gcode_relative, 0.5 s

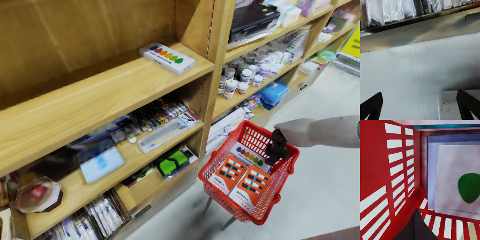R 262 -650 -505, -28 0 -96, 93 24 -28, 0. L 314 281 -548, 49 7 -87, -7 -99 -12, 83. Base. Head -34 50. Camera 182 17 373, 53 -36 -77, -56 -83 0

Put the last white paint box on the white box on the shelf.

T1 G91 G1 X-8.7 Y1.0 Z-40.4 A0.0 B0.9 C-0.2 S0.0
T2 G91 G1 X0.0 Y0.0 Z0.0 A0.0 B0.0 C0.0 S82.6
